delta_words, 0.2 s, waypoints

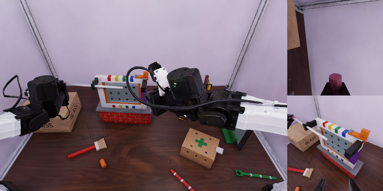R 19 349 428, -54 36 76, 81 -1 58, 34. L -343 389 545, -23 16 96, 3 -98 17, 16. Camera 663, -1 64 77, 100 1 0

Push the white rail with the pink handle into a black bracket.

R right 0 close 1 L down 3 near 3 ccw 3 close 3
